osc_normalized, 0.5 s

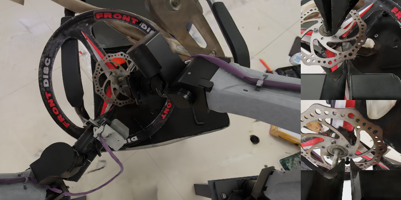R 305 29 619, 52 36 -78, -77 -19 -60, 8. L 251 66 584, 81 -59 -5, -53 -68 -51, 2. Camera 57 3 1044, 42 -8 -90, -9 -99 5

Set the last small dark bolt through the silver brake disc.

[0.001, -0.003, -0.016, 0.004, -0.001, -0.003, 1.00, 0.000, 0.000, 0.000, 0.000, 0.000, 0.000, 0.96]
